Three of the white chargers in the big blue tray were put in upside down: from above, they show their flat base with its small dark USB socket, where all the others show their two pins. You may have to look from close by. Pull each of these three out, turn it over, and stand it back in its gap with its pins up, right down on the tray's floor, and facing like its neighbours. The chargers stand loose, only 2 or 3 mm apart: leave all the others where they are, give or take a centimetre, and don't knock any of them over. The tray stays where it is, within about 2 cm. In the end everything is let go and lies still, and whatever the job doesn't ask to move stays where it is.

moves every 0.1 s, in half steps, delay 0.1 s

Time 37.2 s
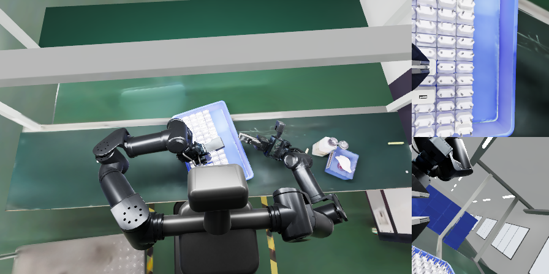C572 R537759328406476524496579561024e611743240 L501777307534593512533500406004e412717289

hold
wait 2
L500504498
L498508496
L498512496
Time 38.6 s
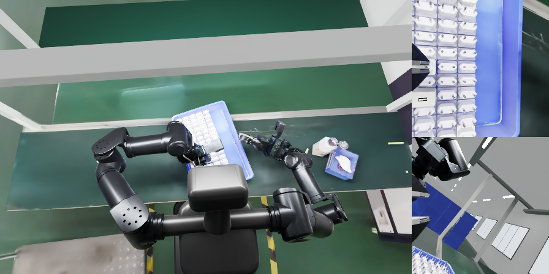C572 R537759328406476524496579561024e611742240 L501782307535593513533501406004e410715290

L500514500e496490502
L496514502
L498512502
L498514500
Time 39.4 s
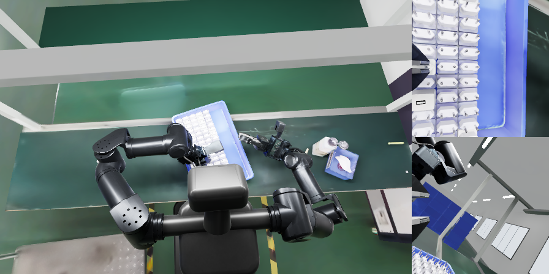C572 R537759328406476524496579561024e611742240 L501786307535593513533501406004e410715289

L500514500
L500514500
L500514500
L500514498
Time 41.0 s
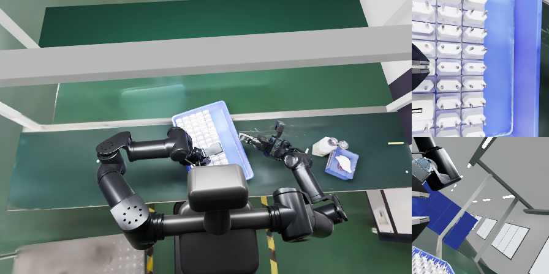C572 R537759328406476524496579561024e611742240 L500795307534593512533500406004e411718288

L502502500500498500514
L502500500500498500512
L500490500500500498509
L500480502
L500464496
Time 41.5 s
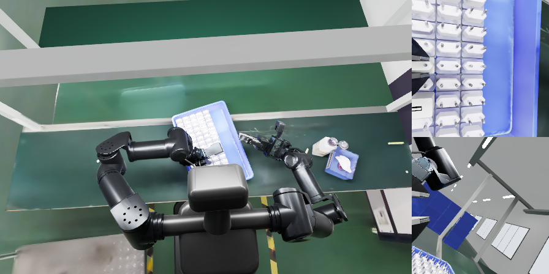C572 R537759328406476524496579561024e611742240 L501794306535593512533500406015e410718288

L502454492
L505462478504500492518
L506474470505500488518
L502486466503500490512
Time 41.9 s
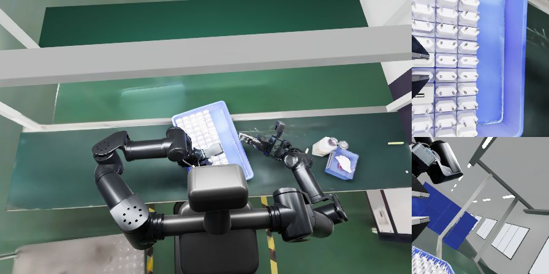C572 R537759328406476524496579561024e611742240 L502787303538591513533500406025e408717287

L504496474503500490500
L503504478504498492500
L501506474502500494500
L501506478502500494500
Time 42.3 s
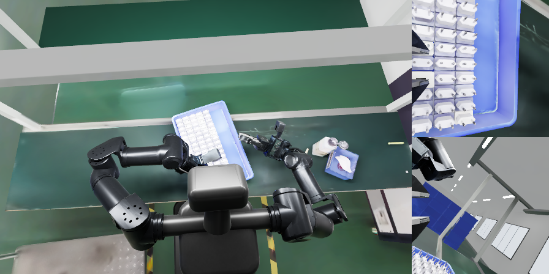C572 R537759328406476524496579561024e611742240 L503786298544588516533500406032e404719282

L501504484e489514479
L499506486
L501506490
L501506490500500498500
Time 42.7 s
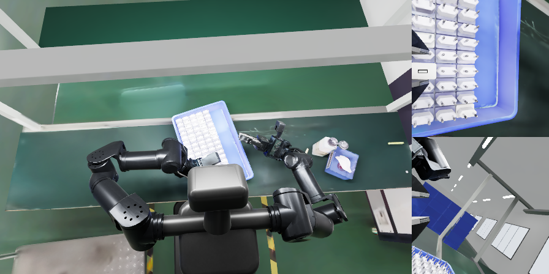C572 R537759328406476524496579561024e611742240 L503787295546587517533500406032e403721280

L501506488
L497506490
L498502496
hold
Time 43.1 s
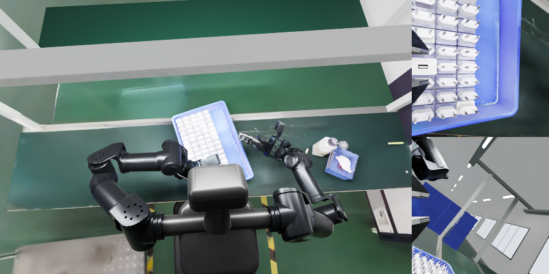C572 R537759328406476524496579561024e611742240 L503788294547587516533500406032e402722279

hold
L498504498
L498508498
L498512498
L498514500
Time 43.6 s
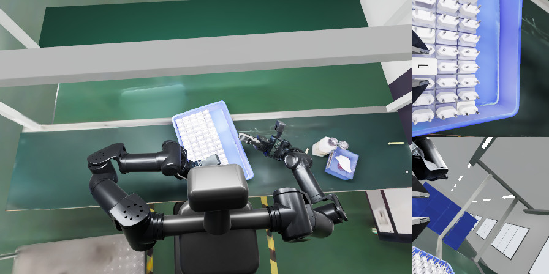C572 R537759328406476524496579561024e611742240 L503788294547586517533500406032e402722278

L498510500
L498510498
L498512500
L498514500
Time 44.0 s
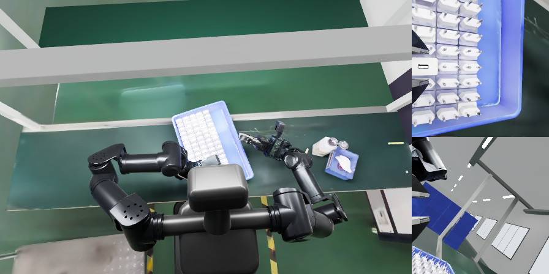C572 R537759328406476524496579561024e611742240 L503790294547586517533500406032e402723278

L498514500
L500514498
L500512498
L500508498
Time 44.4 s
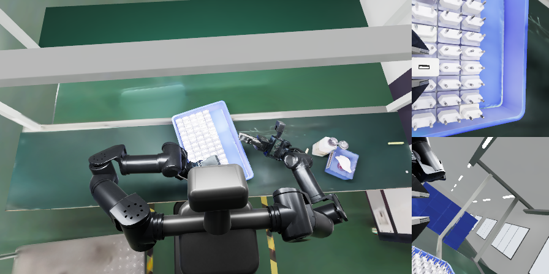C572 R537759328406476524496579561024e611742240 L503793294547587517533500406032e402723277

hold
L500502500500500500468
L500500500500500500468
L500500500500500500478
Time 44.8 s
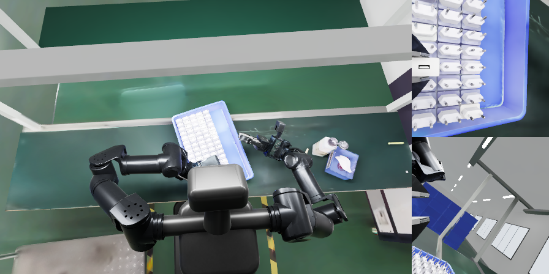C572 R537759328406476524496579561024e611742240 L503793294547587517533500406024e402723277

L500500500500500500477
L500500500500500500477
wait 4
L500496500
L500492500
L500480502
L500468502
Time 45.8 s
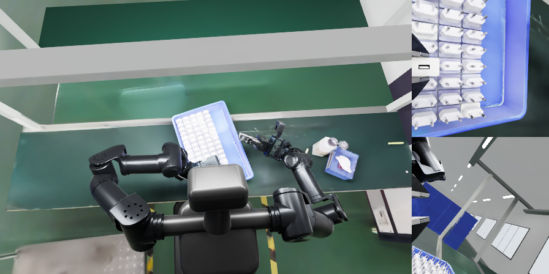C572 R537759328406476524496579561024e611742240 L503793293547587516533499406024e402723277

L500456504
L500448506502500498490
L501434510501496490490
L499424510499494484490
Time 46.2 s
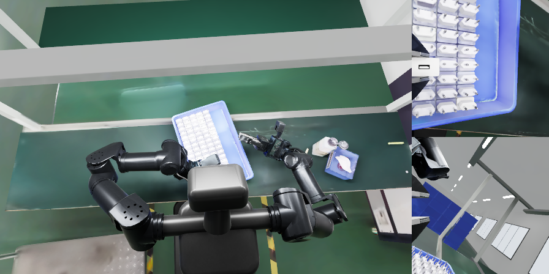C572 R537759328406476524496579561024e611742240 L503784293548586515534498406024e401720278

L496448508499496490490
L489466521499494482490e464490462
L481470525494492472490e444486433
L466478532492486468490
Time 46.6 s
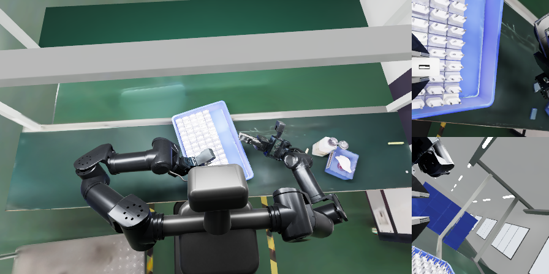C572 R537759328406476524496579561024e611742240 L503774295559579515536491407024e394716273

L466484532492486466490
L462490532490488469490
L462492534490488469490
R496500500 L462490538492486468490
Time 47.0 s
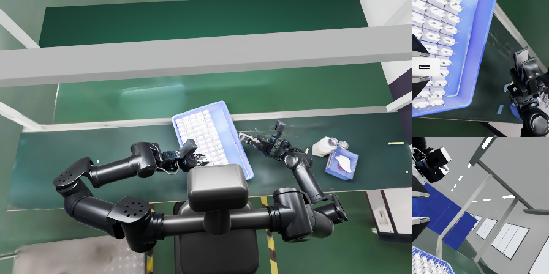C572 R537759328406476524496579561024e611743240 L497769302576563516539475411024e384712258

R490500501 L462492536490486469490
R476500499 L462492536490486469490
R464500496 L462494536490486469490
R450500495 L464492534490488469490
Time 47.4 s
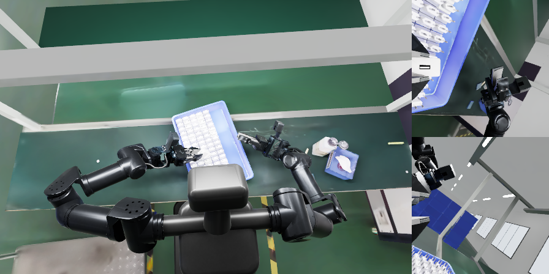C572 R535759328406477524496579561024e610743240 L491766309588543520538460417024e380709250

R440498495 L464492534490488469490
R434496494 L464492536490486469490
R432496494 L464492536490486469490
R430496494 L468492532492488466490
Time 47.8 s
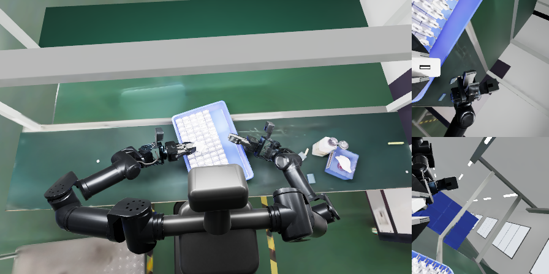C572 R524759327406477524496579561024e606747240 L484763317594521526533445424024e380710247

R434496494 L474492530492488468490
R458496494 L485498517495492482490
R464496496e472516498 L494500506495494480490e509526489
R462498498 L498496504495492474490e511532489
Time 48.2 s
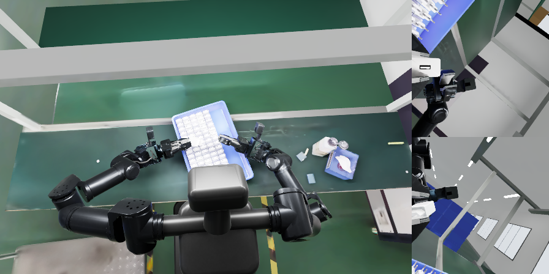C572 R513760326406477524496579561024e600750240 L479761321595504532527436428024e381714247

R466494500 L498504500493492480490
R472496498 L500502498493494480490
R474496497 L500498500495494478490
R476496497 L502502498495494480490
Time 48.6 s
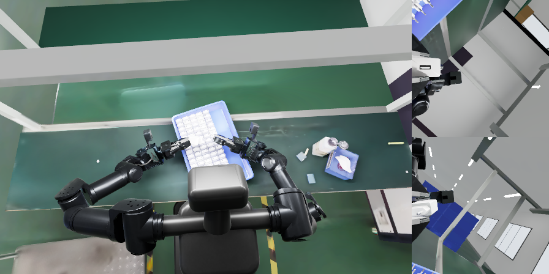C572 R507759326406477524496579561024e596752240 L479760322592490537519429432024e383719245

R480498499 L502502500495496486490
R484498499 L502502500495496486490
R484498499 L500498500497494482490
R484498499 L500500498495494482490
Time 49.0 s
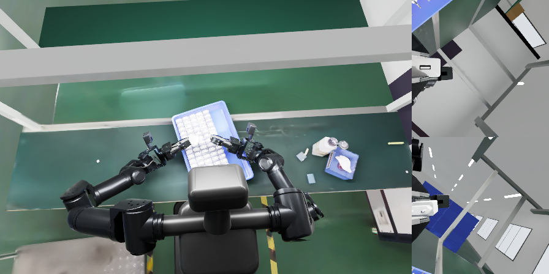C572 R504759326406477524496579561024e594753240 L479760322589480541513425435024e385723245

R486498499 L500502498495496484490
R488498501 L500500500497496484490
R488498501 L502500500495494484490
R492498500 L502500500497496490490
